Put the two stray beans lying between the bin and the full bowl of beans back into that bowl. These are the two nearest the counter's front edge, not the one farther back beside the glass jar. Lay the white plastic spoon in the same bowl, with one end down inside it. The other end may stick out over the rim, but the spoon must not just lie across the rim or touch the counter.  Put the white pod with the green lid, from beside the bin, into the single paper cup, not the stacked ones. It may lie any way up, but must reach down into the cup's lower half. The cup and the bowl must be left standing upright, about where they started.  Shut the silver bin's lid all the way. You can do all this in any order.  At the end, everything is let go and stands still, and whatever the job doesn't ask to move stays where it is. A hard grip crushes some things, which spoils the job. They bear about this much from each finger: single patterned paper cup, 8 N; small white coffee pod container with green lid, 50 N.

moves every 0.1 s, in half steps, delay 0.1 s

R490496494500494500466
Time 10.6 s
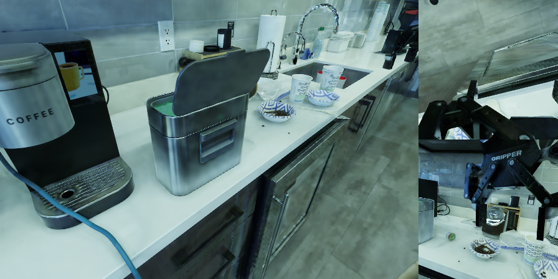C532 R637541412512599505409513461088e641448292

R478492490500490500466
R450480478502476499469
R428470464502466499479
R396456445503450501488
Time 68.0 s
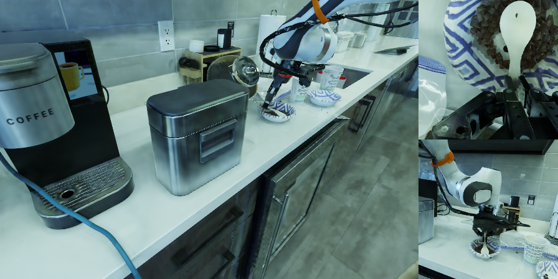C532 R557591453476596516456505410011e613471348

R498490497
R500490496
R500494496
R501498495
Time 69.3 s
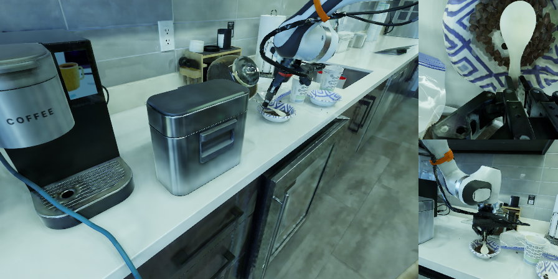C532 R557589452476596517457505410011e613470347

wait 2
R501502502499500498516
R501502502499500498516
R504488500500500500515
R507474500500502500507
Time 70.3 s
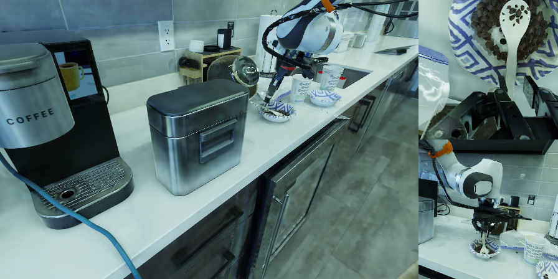C532 R558582451476596516457504410029e615466344

R541398439501502497540
R540412434501502497540
R535438445501502497540
R530460457500502496532
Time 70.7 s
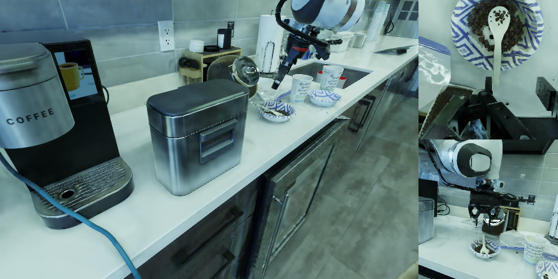C532 R562566444475595516458504410061e619458333

R522482475500504496523
R517498490500504496515
R513504499500504496506
R511506503
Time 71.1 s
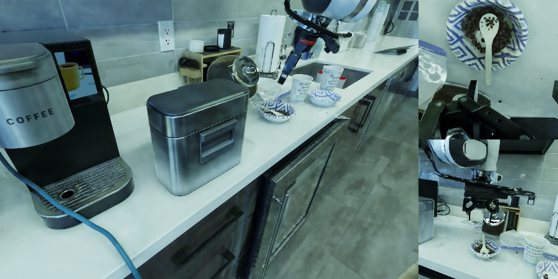C532 R564561439475595516458504409088e622455327

R510506506
R509504507
R509502507
R506502506
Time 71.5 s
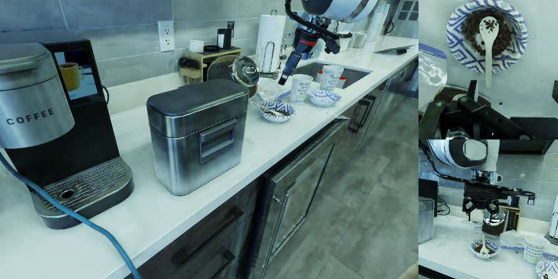C532 R565562439476596516457504410088e622455327

R503502505
R500502504
R498502504
R498502504
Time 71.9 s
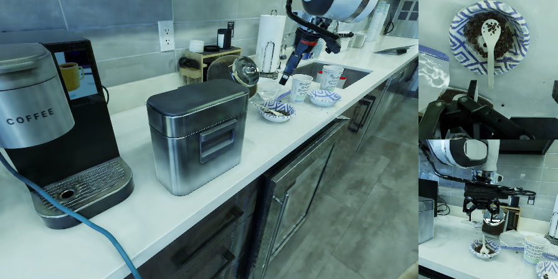C532 R566562439477596516456504410088e622455327

R498502504
R498502504
R497502502
R497502502
R497502502
R497502502
R498500504
R498500504
R498500504
R498498504
R498498504
R499498505
R500500504
R499500503
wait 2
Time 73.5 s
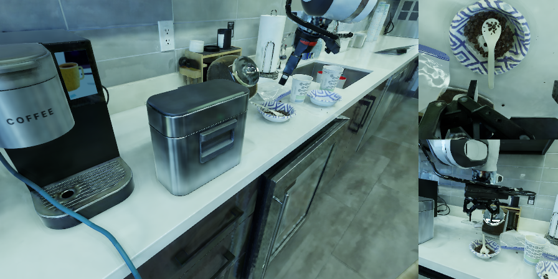C532 R565562440477596516456504410088e622455328

hold
hold
hold
hold
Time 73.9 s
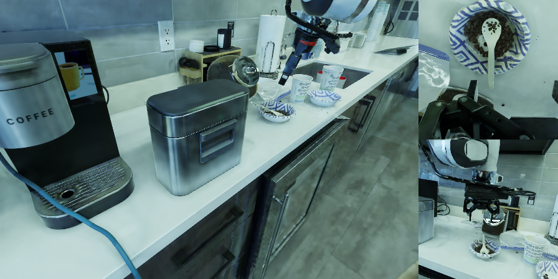C532 R565562440477596516456504410088e622455328

done
